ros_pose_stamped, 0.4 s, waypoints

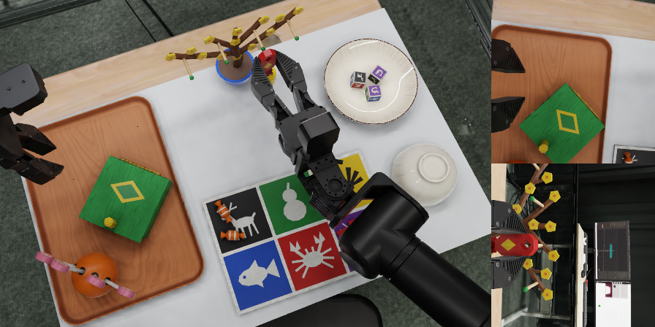R 528 -3 138, 91 38 -13, 39 -92 0, 28. L 364 353 137, 7 -16 -98, -91 -42 0, 32. Camera 150 39 877, 26 0 -96, -1 -100 0
right_pose: {position: {x: 0.5281, y: -0.0025, z: 0.1383}, orientation: {x: -0.737, y: -0.148, z: -0.646, w: 0.131}}
right_gripper: {position: 0.0279}
left_pose: {position: {x: 0.3635, y: 0.3529, z: 0.1366}, orientation: {x: 0.839, y: -0.536, z: 0.073, w: 0.049}}
left_gripper: {position: 0.0320}

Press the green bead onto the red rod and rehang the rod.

right_pose: {position: {x: 0.5389, y: 0.0011, z: 0.1366}, orientation: {x: -0.739, y: -0.147, z: -0.644, w: 0.132}}
right_gripper: {position: 0.0000}
left_pose: {position: {x: 0.3633, y: 0.3529, z: 0.1364}, orientation: {x: 0.839, y: -0.536, z: 0.074, w: 0.049}}
left_gripper: {position: 0.0314}
